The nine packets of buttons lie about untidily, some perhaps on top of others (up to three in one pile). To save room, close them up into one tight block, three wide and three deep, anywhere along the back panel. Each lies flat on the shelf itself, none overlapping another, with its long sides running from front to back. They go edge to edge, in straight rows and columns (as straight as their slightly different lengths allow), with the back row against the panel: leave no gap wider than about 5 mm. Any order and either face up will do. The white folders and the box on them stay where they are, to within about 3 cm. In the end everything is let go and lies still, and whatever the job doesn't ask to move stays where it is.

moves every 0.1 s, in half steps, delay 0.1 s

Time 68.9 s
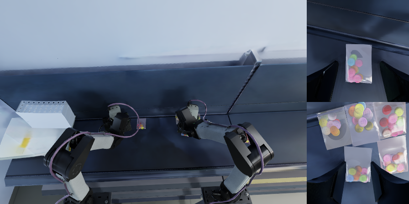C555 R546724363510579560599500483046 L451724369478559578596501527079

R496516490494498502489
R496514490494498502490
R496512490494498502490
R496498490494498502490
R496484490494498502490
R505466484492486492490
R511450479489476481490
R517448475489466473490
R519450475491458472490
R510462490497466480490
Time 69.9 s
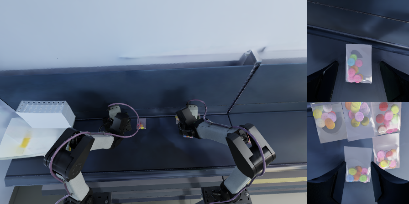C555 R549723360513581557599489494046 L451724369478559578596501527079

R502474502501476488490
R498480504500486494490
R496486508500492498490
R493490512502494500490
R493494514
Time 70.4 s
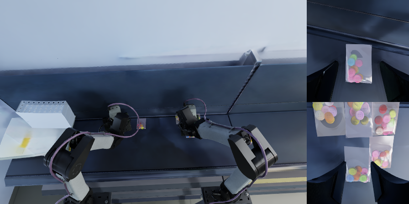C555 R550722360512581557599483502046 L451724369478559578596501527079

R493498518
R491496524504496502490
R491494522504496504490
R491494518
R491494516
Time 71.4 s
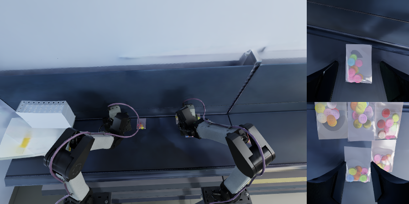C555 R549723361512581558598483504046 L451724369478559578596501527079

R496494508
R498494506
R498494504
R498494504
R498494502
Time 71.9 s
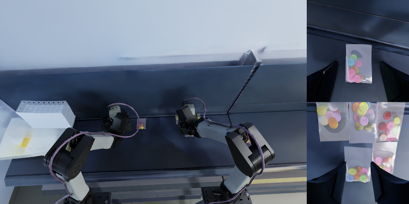C555 R549724362510581557599484505046 L451724369478559578596501527079

R500494502
R500494502
R500494502
R500494502
R500496500
R500496500
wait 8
R502496504 L500508500500500500460
R500496510 L500516500500500500460
R500496508 L500516500500500500469
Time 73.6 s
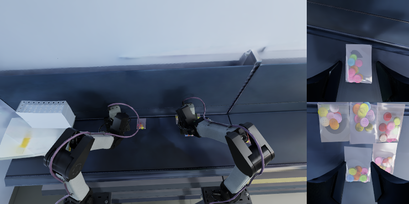C555 R548723363510581558599485505046 L451723370478558578596500527047

R502500506 L500516498500500502487
R506510500498500498514 L498518494498500502488
R506514498498500498508 L496518492496500502488
R506512498498500498505 L494508492
R506512498 L494496492
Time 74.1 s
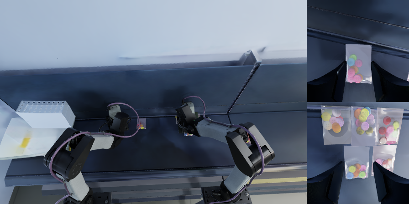C555 R548722364509581559599485505054 L452723371478557579596499527046

R504512498498502498477 L496474492
R504514498498502498477 L496454492
R506514498498502498486 L519442489498502500490
R506512498 L537450484496504500490
R504512500 L557472473492506500490
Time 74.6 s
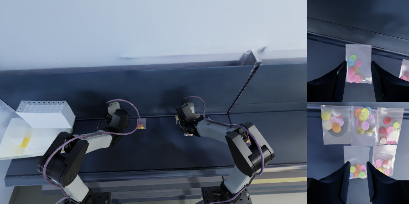C555 R548722364510581558599485505031 L454713372479555581596497526046

R504510500 L574488464490506500490
R504510500 L552498466492502500490
R504508500498502500526 L552498468494500498490
R504508500498502500526 L553498471494498498490
R498510498498500502517 L547496476
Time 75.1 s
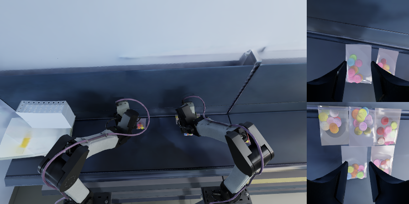C555 R551722364513580558598481503054 L467710368485557581598496521046

R486502495498498506500 L557498477494500498490
R484494495498496506500 L557510473492500500490
R484494495498496506500 L545518472492500502490
R484474495498496506500 L553524471490502504490
R484454497498496506500 L553528471490500506490
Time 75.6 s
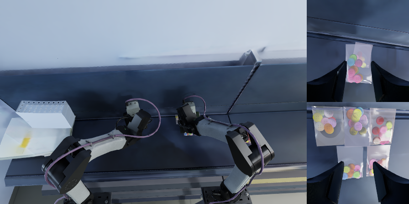C555 R551722364514580558598481503056 L481706365491556582598490517046

R484454495498498508500 L545528476490500506490
R510444492498496510509 L549526472492500504490
R539438484495496512509 L549528472490500504490
R541438484495496512505 L543528476492498506490
R551446480496494510509 L545528476492500506490
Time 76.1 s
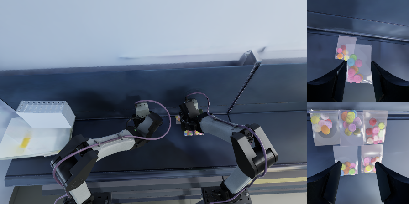C555 R556715366513581557599484500064 L495705363496557582598487513046

R555464471492490508509 L541530476492500508490
R566472465490488508505 L545530476492500506490
R578476462488488507508 L549532474492500506490
R574478462488486509508 L549532474492500506490
R568482461490484510506 L547534474492500508490
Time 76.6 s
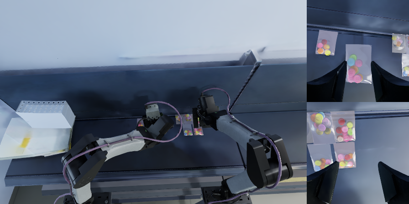C555 R570710365512583554599486499078 L505704361500557582598485511046

R564484461490482510500 L547534474492500508490
R562486461490482510500 L547536474492502508490
R560486463491482512500 L547536476492502508490
R560486465491482512500 L547538476492502510490
R560484469493480512500 L549540476492502510490
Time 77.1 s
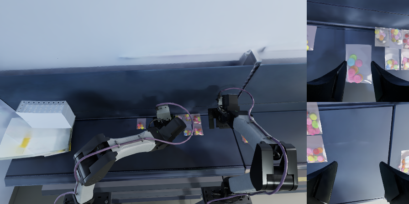C555 R591709360510587548599489499081 L520704358505557582598482507046

R555480473495480512500 L547542476494502510490
R557478479497480512500 L547544476494502510490
R557476487499480512500 L547546478494500510490
R556478493499480512500 L547546480494500510490
R555488491495480512500 L537552484494500510490
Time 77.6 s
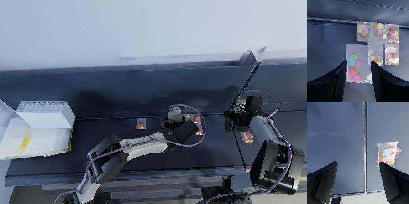C555 R610708356507590544600493500081 L534704356509557582598479504045

R555494489495480512500 L527558487493498512490
R555494489495482512500 L520562491493498514490
R549502490499482512500 L508574506493496514490
R536508494502484510500 L495582514493498514490
R522510497504484508500 L485584517493498514490
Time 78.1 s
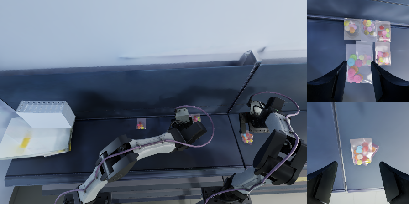C555 R626711353503592539600496502081 L540709357509558581598479503045

R502512504506484508500 L487574519495498512490
R491510512508486506500 L489562521496498508490
R487510515510488506500 L489556521496500508490
R485512515510492504500 L491550518496500508490
R483512511508492506500 L495548514496502508490
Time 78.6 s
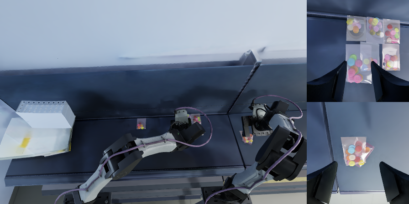C555 R628715352501592539600496506081 L539715360507558581598481505045

R482516507508494506500 L496548510496502508490
R480518505506494506500 L496548510496504508490
R480520505506494508500 L494548510496504508490
R480518505506494508500 L492550510494502510490
R480510505506494508500 L492550506494502510490
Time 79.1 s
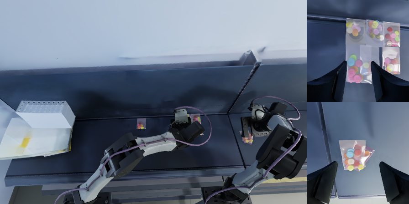C555 R629718352501592539600496506081 L540716361507557582598480505045

R478504503506494506500 L492550504494504510490
R480502505506494506500 L492546500494504510490
R478502503506494508500 L492544500494504510490
R478500503506494508500 L490544500494502510490
R478500503506494508500 L490546500494502510490
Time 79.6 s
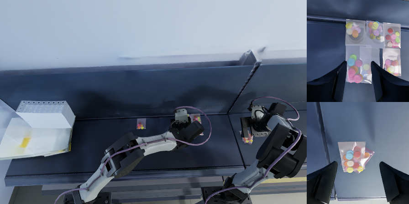C555 R628719353501592539600497506081 L540717362507557582598481505045

R480500503506494506500 L492540500494502508490
R488496503504494504500 L494526500494502506490
R494494504 L498510498
R498490504
R500492504
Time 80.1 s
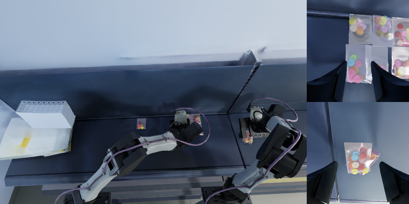C555 R626720352497591540600500508081 L538722362506560580599484505045

R502492502
R504492500
R502492500
R502492502
R502492502
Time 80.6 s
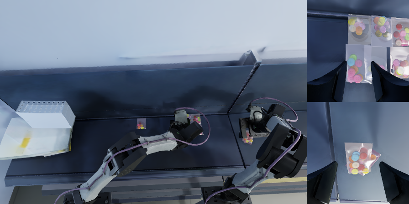C555 R626720353496591541600500509081 L539722362506560580599484505045

R502494500
R502494500
R502496500
hold
hold
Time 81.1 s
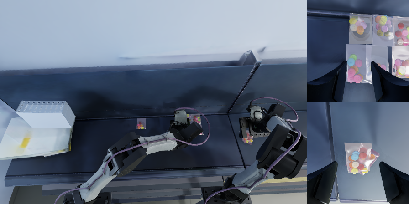C555 R626719353497591541600500509081 L538722362505561579599485505045

hold
R502506500500502498500 L494496500
R502514500 L488496501
R502520500 L482496503
R502524500502504498500 L476496503
R502526498 L476496505
R500530496 L478498505
R498526496 L478500505500500500514
R498524496 L478500503500500500508
R498524494 L478500503500500500505
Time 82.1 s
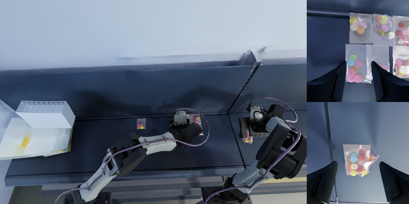C555 R627720354498590543600498509081 L538722362507559580599483504055

R498524494 L476502503
R498522494 L478498503498498502518
R498522494 L480496503498498502519
R498520494 L484496501498498502527
R500516496 L488498501498498504516
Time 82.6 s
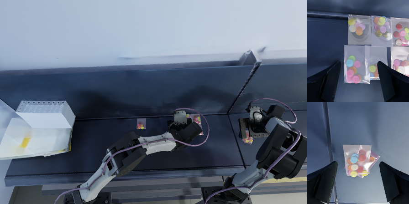C555 R626721353498590543600498509081 L539722362508559581598483504073

R500512496 L488498499496498504510
R500512496 L494500500
R500510496 L502500502
R500506496 L504500504
L500508502
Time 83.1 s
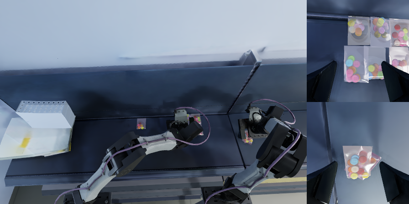C555 R626723353498590543600499508081 L539720363507559580599483504086

L494516498
L494516498
L496512500
L496510500
L498510500
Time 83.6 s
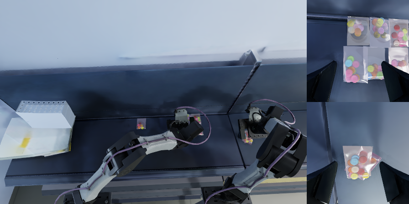C555 R626723353498590543600499507081 L539720363506560580599485504086

L498508500
L498504500
hold
hold
hold
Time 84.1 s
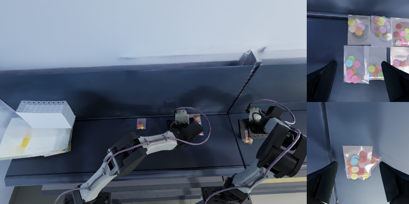C555 R626723353498590543600499507081 L539721363506560580599484504086

L498508500500500500482
L498516500500500500482
L498520500500500500474
L498522502500500500485
L500518502502500500471
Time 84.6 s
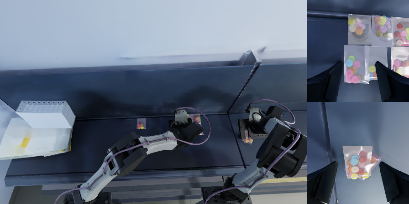C555 R626723353498590543600499507081 L539722362506560579599485505058

L500514502502500498479
L500512502502500498487
L500512500502500498487
L498510500500500500488
L498508500
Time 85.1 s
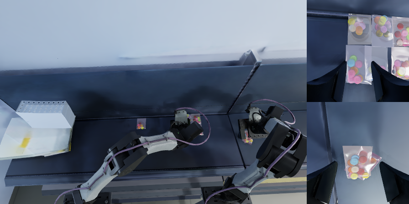C555 R626723353498590543600499507081 L539723363506560580599484505046

L498492500
L498476500
L494456496
L492436492
L473440483498500500490
L457442476496500498490
L455446476
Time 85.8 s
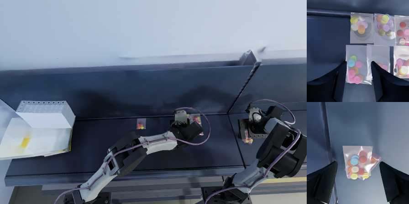C555 R626723353498590543600499507081 L536722361504562578599487505046

L474460491500500494490
L496472504502500492490
L506480508502500492490
L509484512502500492490
L511486515504500492490
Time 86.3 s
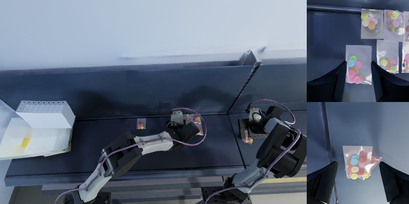C555 R626723353498590543600499507081 L532721359504564577599488505046

L513490517504500492490
L515492517504500492490
L517498517504502494490
L519498519504502494490
L519494519504502494490
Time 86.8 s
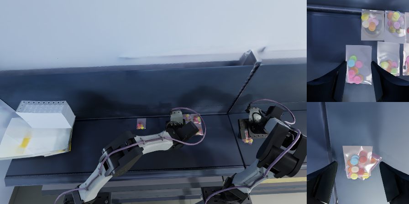C555 R626723353498590543600499507081 L533723360504564577599486506046

L517492517504502494490
L513492513
L511492511
L511492511
L510492510
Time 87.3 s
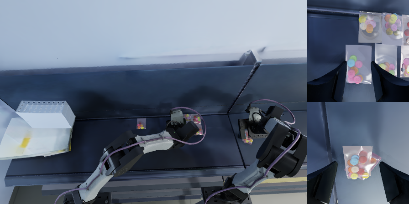C555 R626723353498590543600499507081 L534723361505563577599485506046

L510492508
L506492506
L504492504
L502494502
L502494502
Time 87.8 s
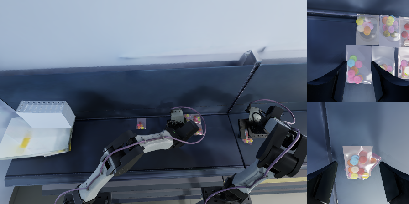C555 R626723353498590543600499507081 L535723362506562578599484505046

L502494500
L502496500
hold
hold
hold
L500500500500500500514
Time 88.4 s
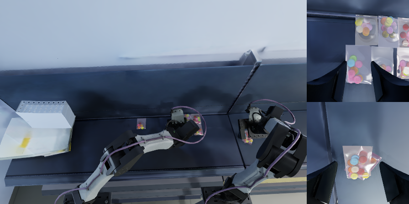C555 R626723353498590543600499507081 L535722363507562578599484505046

L500500500500498500508
L498500500500498500505
hold
L500504498
L504504498
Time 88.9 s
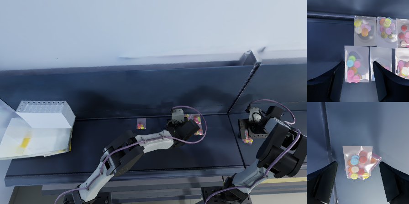C555 R626723353498590543600499507081 L535721363507562578598483505053

L508506498
L510508496
L510510492
L508512490496498506500
L506512492496498506500
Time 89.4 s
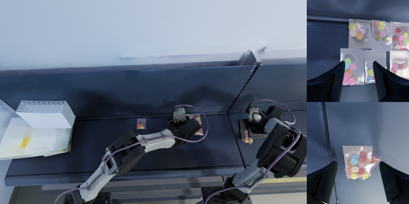C555 R626723353498590543600499507081 L539721365508561579598482504053

L506512490496498506500
L501512488496498506500
L497514486498498506500
L495512484
L497512484
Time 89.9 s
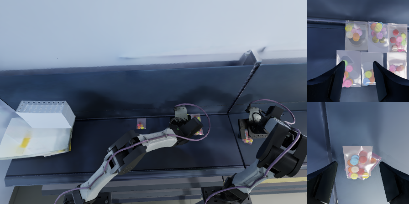C555 R626723353498590543600499507081 L540721366508561579598482504053

L497512484
L497512484
L497512486
L494510490
L494510494
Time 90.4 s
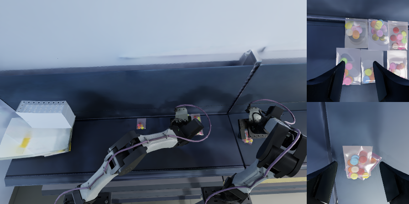C555 R626723353498590543600499507081 L540721364507561579598483505053

L494510496
L494510498
L494510498
L494508498
L494508498
L494508498
L496508498
L496508498
L496506498
L496506498
L496506498
L498506498
L496506498
L498506498
L496506498
L498506498
L496508498498500502489
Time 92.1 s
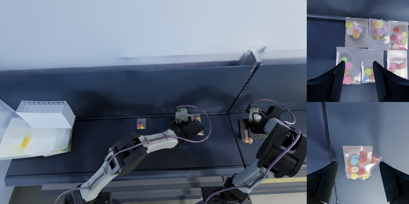C555 R626723353498590543600499507081 L540721364506561579598483506053

L498508498498500502489
L500510498498502500481
L504510498496502498488
L508510498496502496481
L512508499498504494488
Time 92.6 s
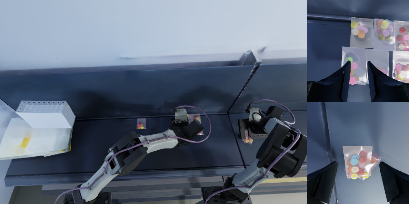C555 R626723353498590543600499507081 L538722364502561579599487507029

L514506499496504492492
L516506499496504492500
L516490499496504492500
L516474499496504492500
L516456499496504492500
L516438499496504492500
L518434501498504490530
L516432503500502490530
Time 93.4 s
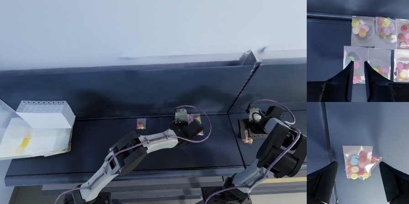C555 R626723353498590543600499507081 L538722363503563578599488506025

L512434507504500490519
L508436508506498492500
L508436510506498492500
L508436510506498492500
L508436510506498492500
